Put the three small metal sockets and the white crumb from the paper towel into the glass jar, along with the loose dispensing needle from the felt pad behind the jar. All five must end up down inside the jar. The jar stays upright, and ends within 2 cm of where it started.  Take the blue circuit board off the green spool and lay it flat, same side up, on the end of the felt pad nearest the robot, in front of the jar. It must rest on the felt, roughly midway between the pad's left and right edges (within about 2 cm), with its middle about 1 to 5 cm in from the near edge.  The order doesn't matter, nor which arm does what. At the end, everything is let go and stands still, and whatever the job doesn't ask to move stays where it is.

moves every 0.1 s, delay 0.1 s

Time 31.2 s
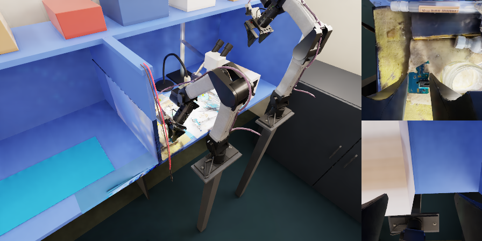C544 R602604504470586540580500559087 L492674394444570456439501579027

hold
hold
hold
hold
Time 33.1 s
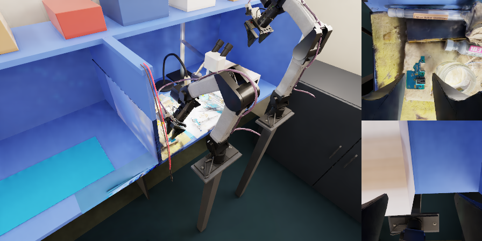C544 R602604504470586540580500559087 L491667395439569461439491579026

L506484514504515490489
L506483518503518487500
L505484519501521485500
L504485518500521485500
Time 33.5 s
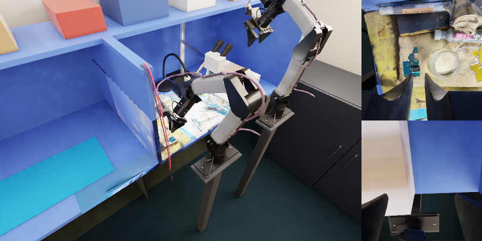C544 R602604504470586540580500559087 L492662400441576472452494587015

L501486519499522485500
L498488520498522485500
L494492523497523485500
L492494525497523484500
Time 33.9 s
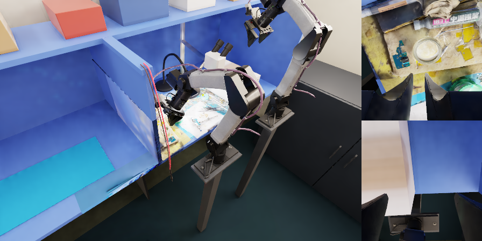C544 R602604504470586540580500559087 L490657407446582482470501595015

L489496526497523484500
L486497527497522484500
L485501526496522485500
L484504523497521485500
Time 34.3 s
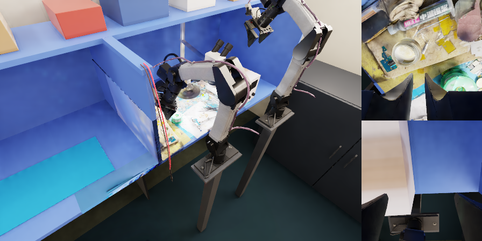C544 R602604504470586540580500559087 L485657416455589488492509599015

L490504515498516489500
L492507507498513490500
L494509503497511491500
L492511501496510491500
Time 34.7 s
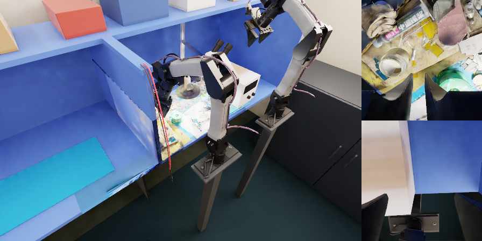C544 R602604504470586540580500559087 L481659420463592490507514599015

L494511501497508492500
L496506501499506494500
L498504499500504495500
L498504497500502496500
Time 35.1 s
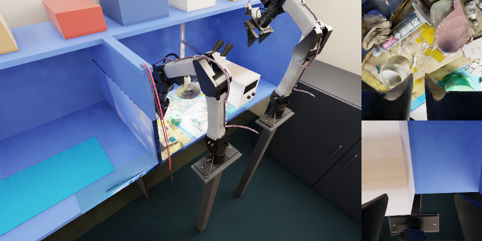C544 R602604504470586540580500559087 L479663420467594488515517597015

L498506496499502496500
L498507496499501496500
L499507496499501496500
L499505497500501497500
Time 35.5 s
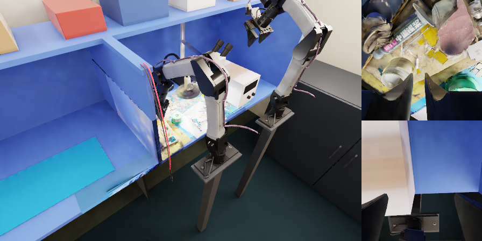C544 R602604504470586540580500559087 L479664418469594486518520596015

L499503498
L499502499
L499502499
L499502499
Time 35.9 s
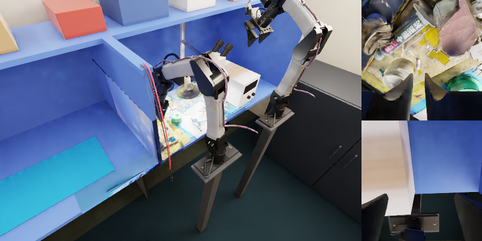C544 R602604504470586540580500559087 L479665418470594486519520596015

hold
hold
hold
hold
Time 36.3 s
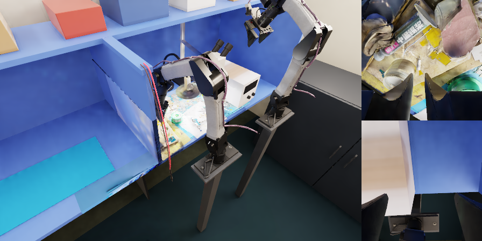C544 R602604504470586540580500559087 L479665418471595487519519596015

hold
hold
L500505499498499499500
L500510497497498497500
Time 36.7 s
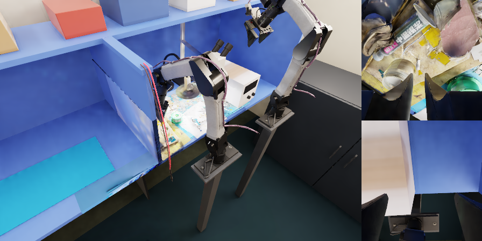C544 R602604504470586540580500559087 L479666418472595487519519596015

L501515496496498496500
L501515496496498496500
L501509498497499497500
L501508499497499498500
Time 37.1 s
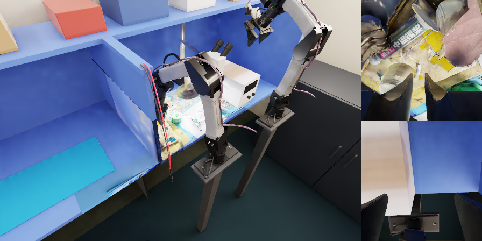C544 R602604504470586540580500559087 L479671416477596482519522596015

L501507499498499498500
L502507498498499498500
L502508498498499498500
L502508498497499498500
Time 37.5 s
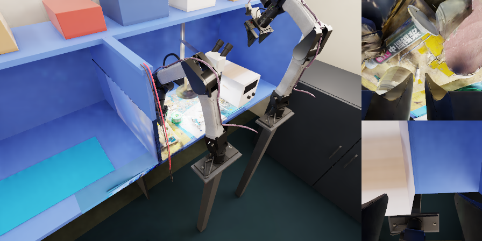C544 R602604504470586540580500559087 L480673416479596480520524595015

L503509497497499497500
L503508497497499498500
L502505498
L501503498
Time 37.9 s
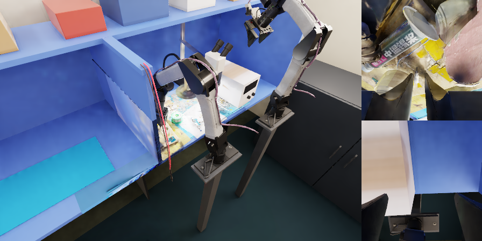C544 R602604504470586540580500559087 L480676416482596478520525595015

L501503498
L501502499
L501502498
L501502498
L502502499
L501502499
L501501498
L501501499
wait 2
